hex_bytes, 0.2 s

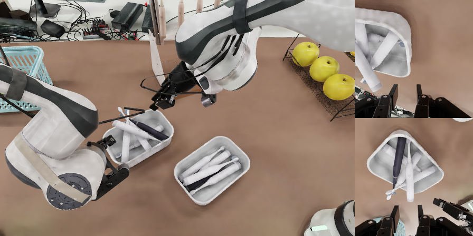R -68 538 457, -65 76 -3, -9 -12 -99, 32. L -252 637 360, -20 72 66, -80 28 -54, 35. Camera 769, 0 80 59, 100 0 0

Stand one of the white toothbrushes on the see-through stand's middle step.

8717F489380E7F980EA3688C7D489D80C8058059AF
